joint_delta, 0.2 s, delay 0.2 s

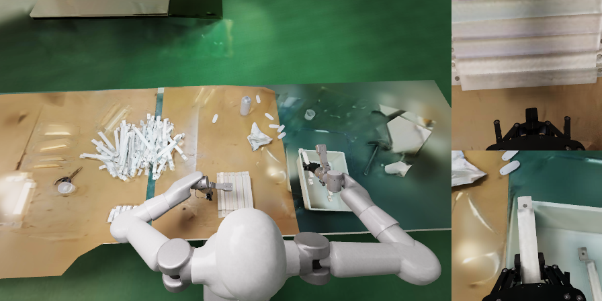R joints 27 94 -54 -109 97 24 -14, 429 -425 173, 61 4 -79, 6 -100 0, 23. L joints -50 47 80 -107 -2 53 -56, 320 131 54, 1 -16 -99, -100 1 -1, 0. Camera 69 56 1231, 41 -2 -91, -6 -100 0

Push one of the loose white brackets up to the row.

R475589448510481421600487 L538585435483429378518500
